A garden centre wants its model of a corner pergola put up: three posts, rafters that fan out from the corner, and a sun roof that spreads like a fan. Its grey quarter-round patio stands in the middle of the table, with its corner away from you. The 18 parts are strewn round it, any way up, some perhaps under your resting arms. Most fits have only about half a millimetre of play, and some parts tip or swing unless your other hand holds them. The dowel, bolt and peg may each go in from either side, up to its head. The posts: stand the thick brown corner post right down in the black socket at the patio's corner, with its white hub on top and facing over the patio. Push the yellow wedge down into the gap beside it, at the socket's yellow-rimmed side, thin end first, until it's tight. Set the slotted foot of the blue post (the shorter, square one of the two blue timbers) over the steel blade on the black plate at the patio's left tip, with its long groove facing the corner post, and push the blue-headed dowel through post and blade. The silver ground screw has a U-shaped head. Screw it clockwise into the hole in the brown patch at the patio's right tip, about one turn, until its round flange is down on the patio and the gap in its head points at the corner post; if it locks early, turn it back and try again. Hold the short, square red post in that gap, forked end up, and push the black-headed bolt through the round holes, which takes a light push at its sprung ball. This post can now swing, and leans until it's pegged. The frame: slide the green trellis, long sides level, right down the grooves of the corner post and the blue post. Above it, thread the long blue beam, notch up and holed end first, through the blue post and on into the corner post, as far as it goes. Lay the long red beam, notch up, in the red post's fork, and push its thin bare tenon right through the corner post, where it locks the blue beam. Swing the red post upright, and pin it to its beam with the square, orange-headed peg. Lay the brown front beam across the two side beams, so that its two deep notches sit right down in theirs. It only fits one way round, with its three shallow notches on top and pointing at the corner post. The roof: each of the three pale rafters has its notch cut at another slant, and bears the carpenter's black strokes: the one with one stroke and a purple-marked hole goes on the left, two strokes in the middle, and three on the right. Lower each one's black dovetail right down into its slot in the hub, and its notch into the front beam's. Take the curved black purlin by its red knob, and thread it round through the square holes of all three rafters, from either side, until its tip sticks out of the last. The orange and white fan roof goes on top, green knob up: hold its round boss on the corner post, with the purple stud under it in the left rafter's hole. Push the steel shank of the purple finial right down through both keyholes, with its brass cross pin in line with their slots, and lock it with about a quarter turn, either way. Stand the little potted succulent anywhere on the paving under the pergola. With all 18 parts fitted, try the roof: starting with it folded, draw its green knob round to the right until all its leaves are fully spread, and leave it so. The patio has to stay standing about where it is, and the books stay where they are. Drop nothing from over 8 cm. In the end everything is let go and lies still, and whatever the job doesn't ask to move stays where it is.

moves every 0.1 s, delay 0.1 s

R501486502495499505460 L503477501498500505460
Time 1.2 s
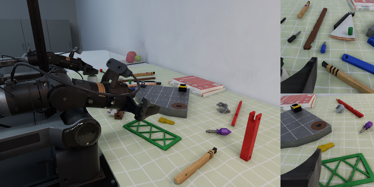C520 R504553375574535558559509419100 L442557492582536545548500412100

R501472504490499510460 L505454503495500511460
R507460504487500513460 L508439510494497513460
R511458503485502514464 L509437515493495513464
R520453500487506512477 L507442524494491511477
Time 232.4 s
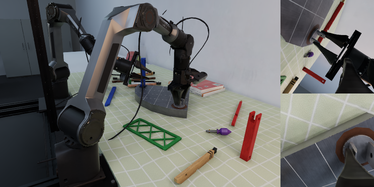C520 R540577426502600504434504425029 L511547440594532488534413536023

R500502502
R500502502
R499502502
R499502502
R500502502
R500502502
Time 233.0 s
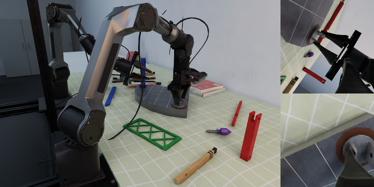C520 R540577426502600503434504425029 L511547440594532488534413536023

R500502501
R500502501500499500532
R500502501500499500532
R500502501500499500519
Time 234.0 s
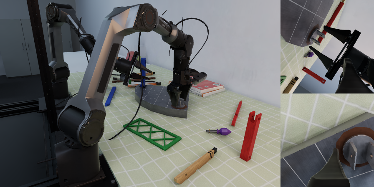C520 R540577426502600503434504425059 L511547440594532488534413536023

hold
R500500501499477498500
R500500501498455497500
R500500501497438496500
R499500499497432496500
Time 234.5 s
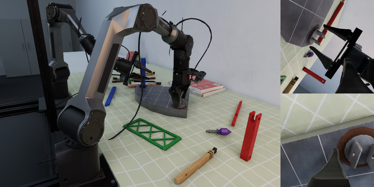C520 R540577426503600504450504414059 L511547440594532488534413536023

R499500499496431496500
R499500499496431497500
R499498499497432497500
R499498499497432497500
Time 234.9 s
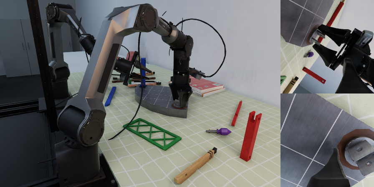C520 R538578426503600503525502403059 L511547440594532488534413536023

R500499498497432496500
R501498497497432496500
R501499497496432496500
R501498497496432496500
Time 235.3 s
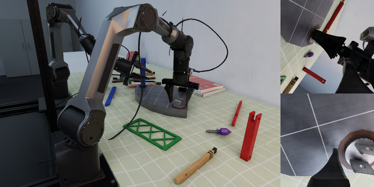C520 R537578424503600503591499458059 L511547440594532488534413536023

R500498497496432497500
R500498497496432497500
R501498498497432497500
R501499498496432497500
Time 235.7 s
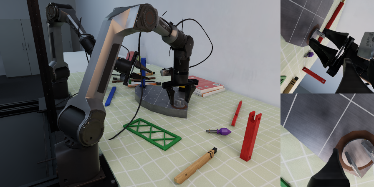C520 R537578422504600504594495535059 L511547440594532488534413536023

R500499497497454499500
R500499497498477500500
R500498497499493501500
R500498497
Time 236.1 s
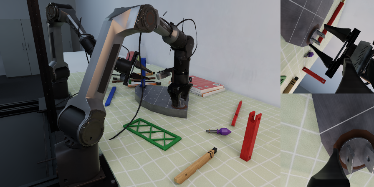C520 R539578422504600504566494575059 L511547440594532488534413536023

R500498497
R500498497
R500498497
R500499497
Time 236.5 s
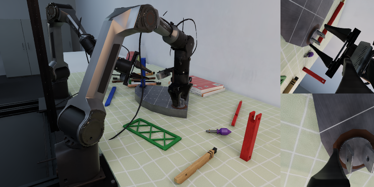C520 R539578422504600504565494576059 L511547440594532488534413536023

R499499497
R499499497
R499499497
R499499497
R499499497
R499499497499503501500
R500499498499504501500
R500499499499504501500
hold
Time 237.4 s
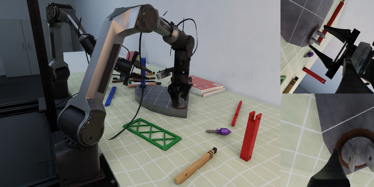C520 R538578421503600503566496575059 L511547440594532488534413536023

hold
hold
hold
R501500499500501500495
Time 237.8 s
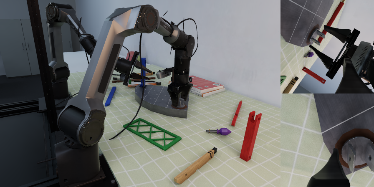C520 R538577421502600503567496574059 L511547440594532488534413536023

R501500499500500500495
R501500500500500500493
R500500500500500500493
R500500500500500500493
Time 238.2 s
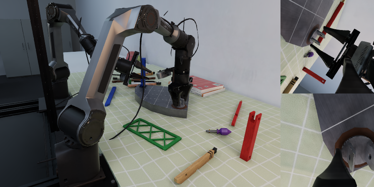C520 R539577421502600503568496574052 L511547440594532488534413536023

R500500500500500500493
R500500500500500500493
R500500500500500500493
R500500500500500500493
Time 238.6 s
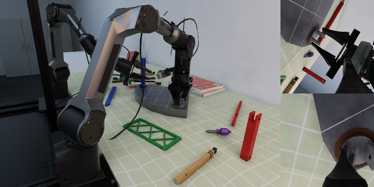C520 R539577421502600503568496574041 L511547440594532488534413536023

R500500500500500500493
R500500500500500500493
R500500500500500500493
R500500500500500500493
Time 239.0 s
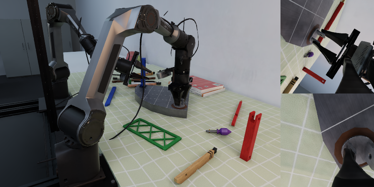C520 R539577421502600503568496574031 L511547440594532488534413536023

R500500500500500500493
R500500500500500499493
R500500500500500499495
R500500500500500500507
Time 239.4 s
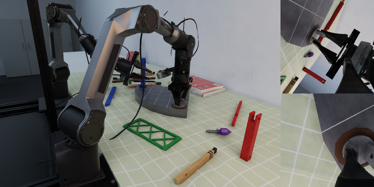C520 R539577421502600503568497573029 L511547440594532488534413536023

hold
hold
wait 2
R500500500501512500500
R500500500501525501500
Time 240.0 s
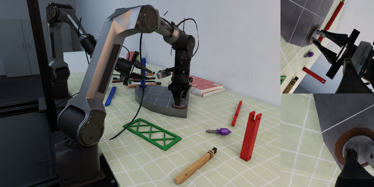C520 R538577421502600502569497573029 L511547440594532488534413536023

R500501501502535501500
R500501500502539501500
R500501500502539501500
R499501500502539502500
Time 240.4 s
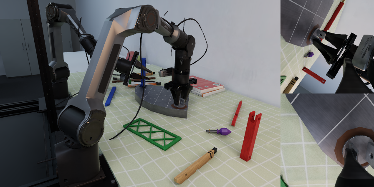C520 R538578421502600502590497543029 L511547440594532488534413536023

R499501500502539501500
R499501500502540501500
R499501500502540501500
R500501500502539501500
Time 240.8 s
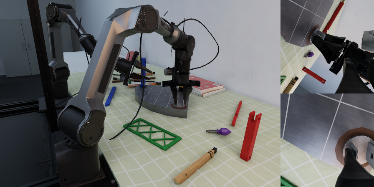C520 R537578422501600502600499499029 L511547440594532488534413536023

R500501500502526500500
R499500501501514500500
R500500501501504499500
hold
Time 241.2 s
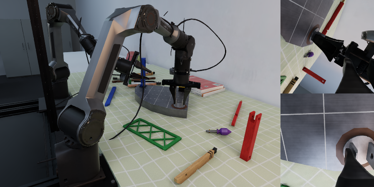C520 R537578423501600502596500471028 L511547440594532488534413536023

hold
R499501501501500499518
R499500501501500499518
R500500501501500499509
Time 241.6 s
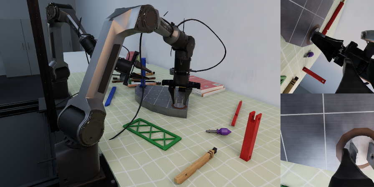C520 R537578423501600502596500471040 L511547440594532488534413536023

hold
R500491501502500498500
R499484500504500496500
R506474494507502495500
R513466489510504494500
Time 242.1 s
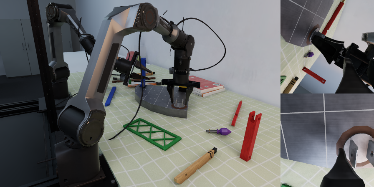C520 R536576422503600503596499471045 L511547440594532488534413536023

R522471480511506495500
R527478474511507496500
R529484471510508497500
R521489480507505498500
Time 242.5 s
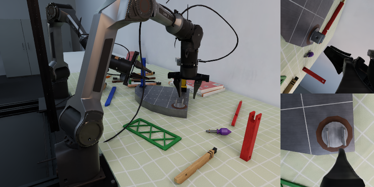C520 R543568416508599513593498462045 L511547440594532488534413536023

R519489479507506497500
R520487476508506496500
R524485470509508496500
R520488478507506496500
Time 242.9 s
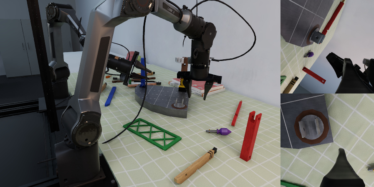C520 R550565408510597520589500454045 L511547440594532488534413536023

R518488477507506495500
R518487474507507494500
R521485468508508494500
R517487476506506494500
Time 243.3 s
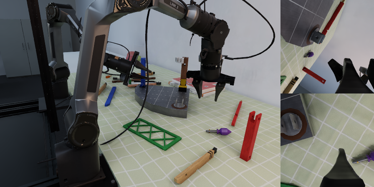C520 R556562399516595526584500447045 L511547440594532488534413536023

R516486475506506494500
R515486472506507493500
R518484465507509492500
R514487474505507493500
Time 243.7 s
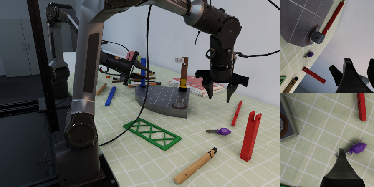C520 R562559389523593530579500439045 L511547440594532488534413536023

R513486473504507493500
R512486470504508492500
R514484463505510491500
R511487472503507492500
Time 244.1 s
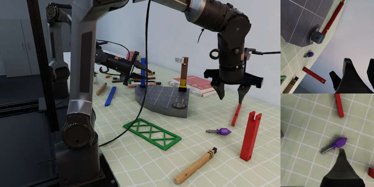C520 R566555379532589532573498431045 L511547440594532488534413536023

R509488471503507493500
R507488467502508493500
R507488462503510493500
R506490470502508493500
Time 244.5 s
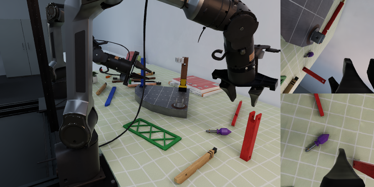C520 R569553369540586531566497425045 L511547440594532488534413536023

R501497477501505497500
R496503482500503500500
R493506484500503501500
R492506487500502502500
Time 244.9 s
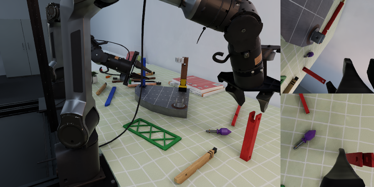C520 R569553360544585529560496420045 L511547440594532488534413536023

R493505490500502502500
R495503492
R494503493500501501500
R494503493500501501500
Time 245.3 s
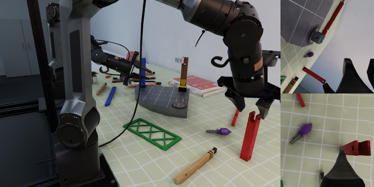C520 R568555357542586528558498418045 L511547440594532488534413536023

R494502494500500501500
R494502494501500501500
R495501496
R496500499
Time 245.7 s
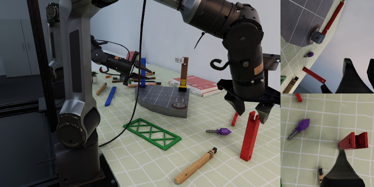C520 R567556354542587527557499418045 L511547440594532488534413536023

R497498501
R497498501
R497498501
R498498501
R498498501
R498498501
R498498501
R498498501
R498498501
R498499500
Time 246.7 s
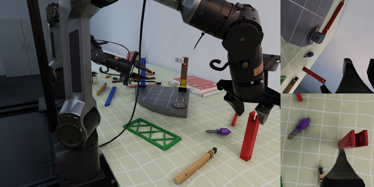C520 R566556354541587528557499418045 L511547440594532488534413536023

hold
hold
hold
hold
R504508504500500501489
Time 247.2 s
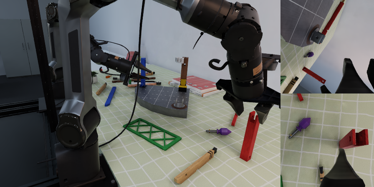C520 R566556354541587528557499418045 L511547440594532488534413536023

R508515507500500501489
R510519509500500501494
R509516506
R509514504
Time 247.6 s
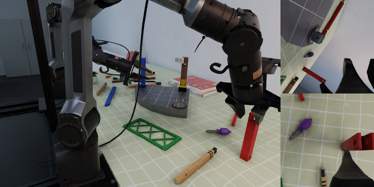C520 R567559356540587529558500418035 L511547440594532488534413536023

R509514504
R509514504
R508513504
R506511503
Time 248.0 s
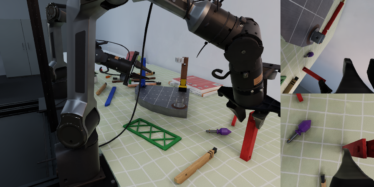C520 R569562357540587529557500418035 L511547440594532488534413536023

R506511502
R506511502
R507512503
R506511503
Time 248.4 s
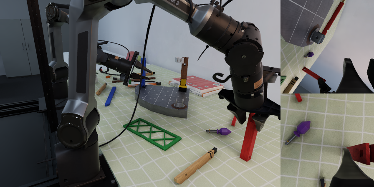C520 R569564358540587529557500418035 L511547440594532488534413536023

R505509502
R504506501
R503505500
R503505500
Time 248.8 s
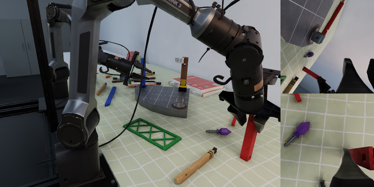C520 R570565358540587529557500418035 L511547440594532488534413536023

R503505500
R503505500
R503505500
R503504501
R502503501
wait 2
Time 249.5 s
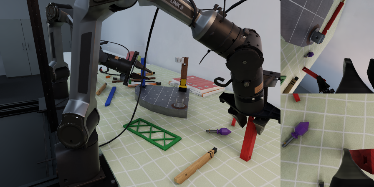C520 R571566359540587528557500418035 L511547440594532488534413536023

hold
R500500500500500500465
R500500500500500500465
R500500500500500500481
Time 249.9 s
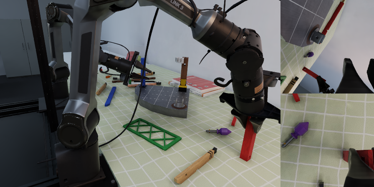C520 R571566359540587528557500418019 L511547440594532488534413536023

R500500500500500500481
R500500500500500500481
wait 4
R500487500 L499504515507499502505
R500474500 L498508529513498504505
R500471500 L497509531514499504500
R500475499 L494510535516499506500
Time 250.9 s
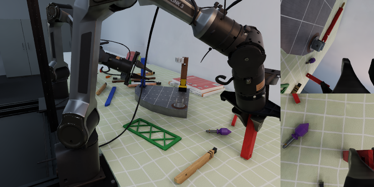C520 R571564359540587528557500418019 L512548445594534492535411529027

R499484499 L491511538517500507500
R500490498 L492508531515501506500
R500491497 L489509532515501507500
R500491497 L487510534517502508500
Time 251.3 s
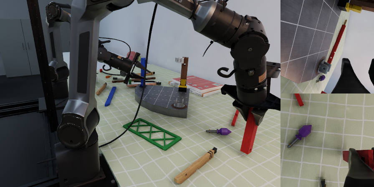C520 R571561359539587529558501418019 L511551456591541499541410515027

R500491498 L488509529515502507500
R500491498 L486510531515502508500
R500491498 L484511533516503509500
R500491498 L485510529514503508500
